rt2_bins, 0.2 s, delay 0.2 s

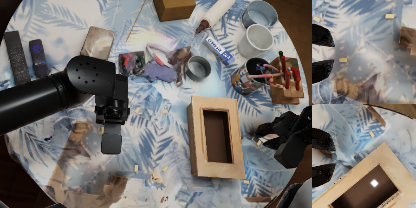R 358 -248 131, 0 0 -100, 52 86 0, 27. L 338 223 45, 0 0 -100, -14 99 0, 27. Camera 107 222 873, 36 -15 -92, 15 -97 21

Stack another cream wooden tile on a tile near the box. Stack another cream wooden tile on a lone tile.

0 134 113 100 128 128 128 181 124 131 126 128 128 133 178
